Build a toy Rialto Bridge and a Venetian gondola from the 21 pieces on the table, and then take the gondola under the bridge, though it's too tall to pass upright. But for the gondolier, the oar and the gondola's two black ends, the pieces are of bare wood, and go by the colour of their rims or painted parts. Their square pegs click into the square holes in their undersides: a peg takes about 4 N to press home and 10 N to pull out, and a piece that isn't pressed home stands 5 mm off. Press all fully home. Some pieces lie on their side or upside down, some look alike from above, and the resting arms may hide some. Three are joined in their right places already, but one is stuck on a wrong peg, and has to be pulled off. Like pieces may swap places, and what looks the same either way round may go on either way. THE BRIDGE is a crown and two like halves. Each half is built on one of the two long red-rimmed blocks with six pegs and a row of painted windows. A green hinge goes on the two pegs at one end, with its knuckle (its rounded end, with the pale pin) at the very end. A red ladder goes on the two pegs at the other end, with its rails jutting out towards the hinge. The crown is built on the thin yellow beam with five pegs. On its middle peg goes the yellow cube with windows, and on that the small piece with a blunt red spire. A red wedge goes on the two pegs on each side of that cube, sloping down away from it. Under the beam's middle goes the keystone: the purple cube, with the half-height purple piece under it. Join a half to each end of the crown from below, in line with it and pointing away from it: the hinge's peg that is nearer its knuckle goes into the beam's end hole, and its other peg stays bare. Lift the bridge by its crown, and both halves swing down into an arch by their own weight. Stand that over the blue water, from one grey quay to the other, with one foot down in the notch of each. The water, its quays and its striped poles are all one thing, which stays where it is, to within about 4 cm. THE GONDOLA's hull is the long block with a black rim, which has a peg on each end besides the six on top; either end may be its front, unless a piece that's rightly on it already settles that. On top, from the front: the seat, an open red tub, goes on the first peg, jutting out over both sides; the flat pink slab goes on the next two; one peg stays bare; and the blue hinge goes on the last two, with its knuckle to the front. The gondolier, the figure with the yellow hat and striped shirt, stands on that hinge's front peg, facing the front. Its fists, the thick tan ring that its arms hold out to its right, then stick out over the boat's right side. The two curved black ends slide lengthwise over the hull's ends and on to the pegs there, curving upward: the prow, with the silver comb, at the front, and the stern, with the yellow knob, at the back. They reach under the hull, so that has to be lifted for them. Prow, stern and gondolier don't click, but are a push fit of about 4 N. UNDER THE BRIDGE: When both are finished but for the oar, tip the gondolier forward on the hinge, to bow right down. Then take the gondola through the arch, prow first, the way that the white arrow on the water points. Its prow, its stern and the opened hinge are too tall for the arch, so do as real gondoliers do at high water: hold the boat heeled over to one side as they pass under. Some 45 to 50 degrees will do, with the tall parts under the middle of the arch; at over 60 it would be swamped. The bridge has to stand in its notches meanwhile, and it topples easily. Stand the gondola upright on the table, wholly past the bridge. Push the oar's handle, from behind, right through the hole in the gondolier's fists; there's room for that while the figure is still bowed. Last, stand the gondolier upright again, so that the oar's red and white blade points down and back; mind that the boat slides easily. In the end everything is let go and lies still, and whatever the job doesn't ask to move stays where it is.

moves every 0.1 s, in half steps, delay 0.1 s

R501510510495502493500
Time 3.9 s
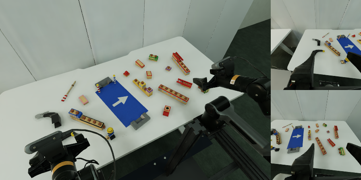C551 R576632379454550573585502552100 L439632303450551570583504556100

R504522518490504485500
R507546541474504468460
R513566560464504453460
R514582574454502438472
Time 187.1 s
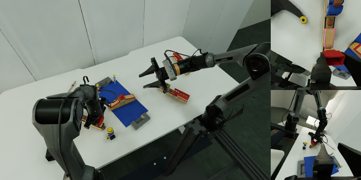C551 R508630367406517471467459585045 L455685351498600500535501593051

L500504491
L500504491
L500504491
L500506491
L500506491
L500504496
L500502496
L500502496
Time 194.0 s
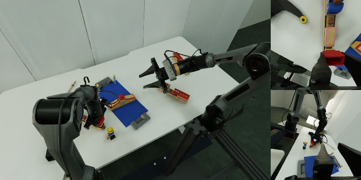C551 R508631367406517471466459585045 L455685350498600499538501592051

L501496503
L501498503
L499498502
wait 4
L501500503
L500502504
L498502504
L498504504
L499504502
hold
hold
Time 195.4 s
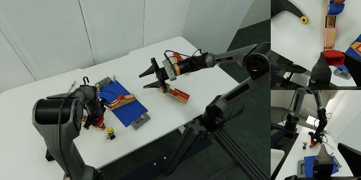C551 R508631367406517471466459585045 L455685350498600499537501593051

hold
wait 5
L501502503
L501504503504500502490
L500510500
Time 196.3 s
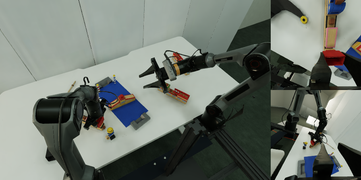C551 R508631367406517471466459585045 L455686350498600499538502593051

L498514495501500503490
L495514488
L493512487495500502490
L494508490
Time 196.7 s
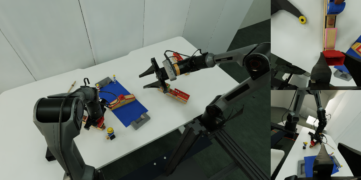C551 R508631367406517471466459585045 L455687351498600501537500593051

L493506492
L493504496499500502490
L496502500
L496500503
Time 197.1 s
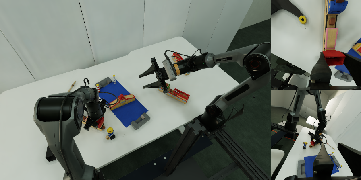C551 R508631367406517471466459585045 L455688351498600500537501593051

L498500504
L499500506
L501498507502500501490
L502496508
L501496510
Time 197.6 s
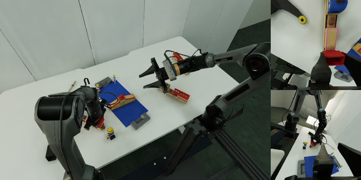C551 R508631367406517471466459585045 L455688351498600500537501593051

L501496510
L502496508502500501490
L502500501
L502504496
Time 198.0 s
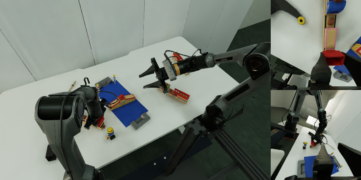C551 R508631367406517471466459585045 L455688352498600500537501593051

L501512489497500501490
L501518485
L501522478493500501490
L502526471490500501490
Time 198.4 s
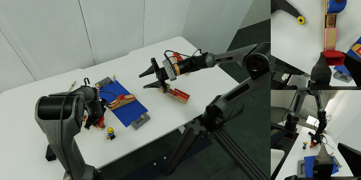C551 R508631367406517471466459585045 L455688352498600501537500593051

L502532462486502501490
L502536455484502500490
L503534454481502501490
L503534454481502501490
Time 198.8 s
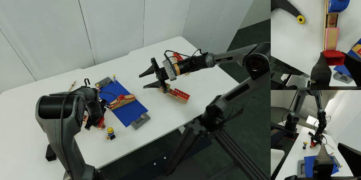C551 R508631367406517471466459585045 L455689352498600501536500593051

L503532454481502501490
L502532455484502500490
L501528462486502501490
L502524467488502500490
L501514478493502501490
L501506489497502501490
L501502494499502502490
L500500496
L501500494
L501500494
L500500496
L500500496
L502500496
hold
L500500496
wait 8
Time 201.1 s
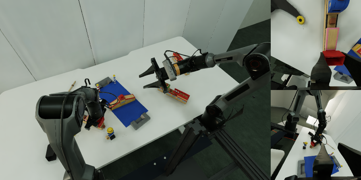C551 R508631367406517471466459585045 L455689352497600501537500593051

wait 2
L500500500501498498490
L500498504
L500498504501498498520
L501498503501498498520
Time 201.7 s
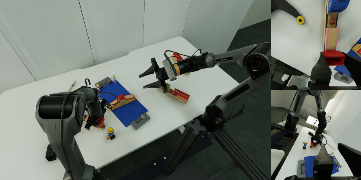C551 R508631367406517471466459585045 L455689352497600501537500593052

L501498503501498498516
L500498504
L500498504
L500498504
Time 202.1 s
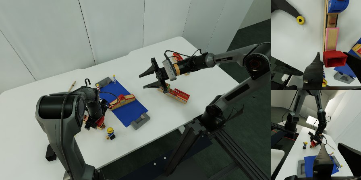C551 R508631367406517471466459585045 L455689352497600501537500593070

L500498504
L501486503
L501476503
L493456501502492501500
L487442500502488501500
L458442489499468502483
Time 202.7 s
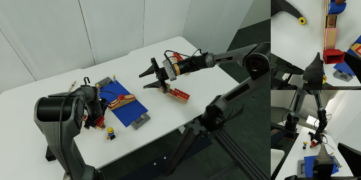C551 R508631367406517471466459585045 L454684352497600500536501593070

L434448480497450501483
L399470468495424502492
L375488461493408505500
L360500456492396507500
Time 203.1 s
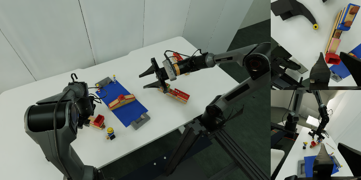C551 R508631367406517471466459585045 L443679348497600497507503600054

L354506454492392507500
L363514455490400506500
L373518458490408506500
L403522465493428505500
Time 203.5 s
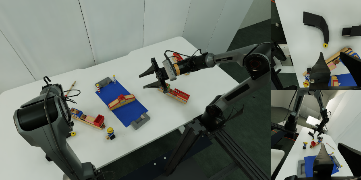C551 R508631367406517471466459585045 L419680341497599490451507587054

L426524473495446504500
L457522483496468503500
L477518492499484502500
L488510500501494503500
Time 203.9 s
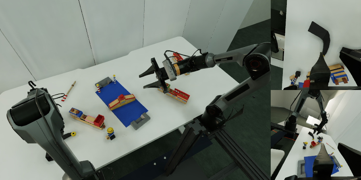C551 R508631367406517471466459585045 L408684336499599485428510569054

L492506502
L492504502
L495504502
L496504500
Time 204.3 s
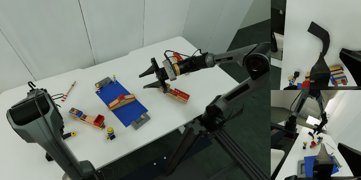C551 R508631367406517471466459585045 L408684336499599486427509568054

L495504502
L495504502
L495504502
L495502502
L495502502
L496502500
L496502500
L496502500
L496502500
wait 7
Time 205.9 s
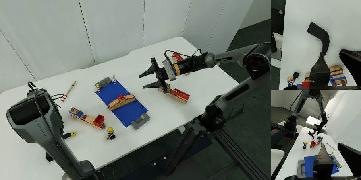C551 R508631367406517471466459585045 L407685336498599486427508568054

hold
R506502515498508499500 L501504498
R511502529497514496500 L501510498
R526504565495532493500 L500522496
R537504595493548492500 L500534491
R551508628491564488500 L500546487497500496500
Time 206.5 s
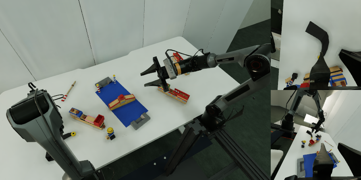C551 R511632375403520483476462589045 L406687336498599486427508568054

R561508647489574487500 L501552485
R565506661487580486500 L501552485
R567506664487582486500 L503550486
R571504666489584487500 L501540489
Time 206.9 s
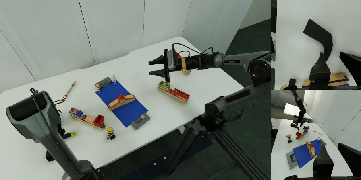C551 R519635395405528516506467594045 L406695335499599486427509567054

R573498670491584488500 L503532490
R574494666490584490500 L504520493
R573496663490582490500 L504514493
R563500639489570492500 L503508495498498499460
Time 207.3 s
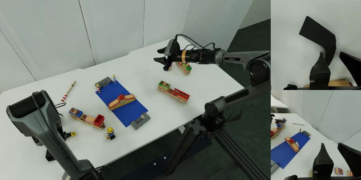C551 R529636422424537553544469584045 L406699334499599486427509568054

R554500614491558491500 L503504495498498499460
R536498576496540495500 L506494494498500499461
R523494549497526496500 L506484497498502499474
R511492526500514500500 L519458503502512501474
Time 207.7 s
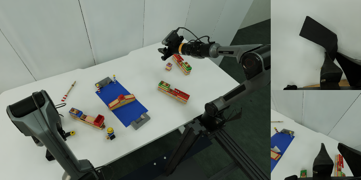C551 R538638440446544572567470568045 L406700334499599486427509567027

R504490514502506501500 L531434510504524502474
R501490507 L558414523507548504490
R499490506 L582406533509566505490
R498490504 L603410545509584505490
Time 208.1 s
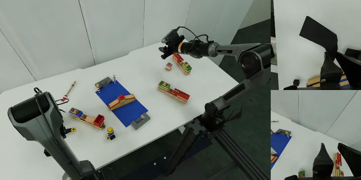C551 R539638441449545574569470566045 L410690337494599490437504578027

R498490504 L612416550508594507490
R498490504 L619428554506600506490
R498490504 L622436553503602506490
R498490504 L621448555501602507490
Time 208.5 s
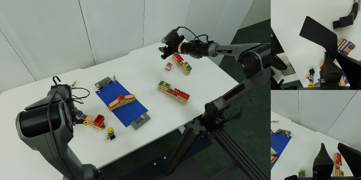C551 R539638442449545574569470566045 L428677347488599501483497599027

R498490504 L620450559501604507490
R498490504 L622458564501604507490
R498492504 L626464566500604509490
R498492504 L632478567497602510490
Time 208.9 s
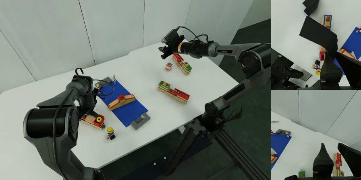C551 R538638442449544574569470566045 L449670357488599509539497592027

R501494503 L635490567493602512490
R499494502 L636502568491600513490
R499494502 L638512569490600515490
R499494502 L638524569490594515490
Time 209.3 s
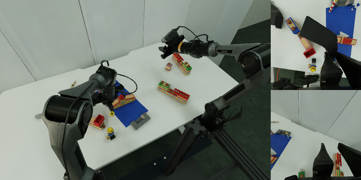C551 R538637442449544574569470566045 L471670369488599512582503557027

R499496502 L636534568492592514490
R499496502 L633546566492586514490
R499496502 L629554564492582514490
R499496502 L617564557493572512490
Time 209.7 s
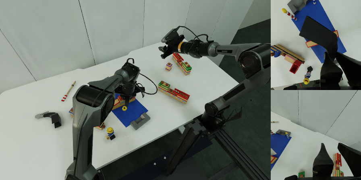C551 R538637442449544574569470566045 L493677381488598513599511511027

L605570550494564511490
L578564536495548509490
L559554525496536507490
L536532513500522504490
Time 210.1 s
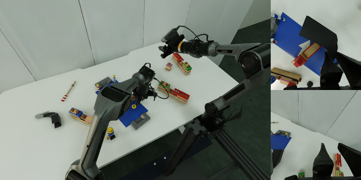C551 R538637442449544574569470565045 L509691389487598514596516478027

L519516506501512503490
L511500504502506501490
L510492503
L510488503
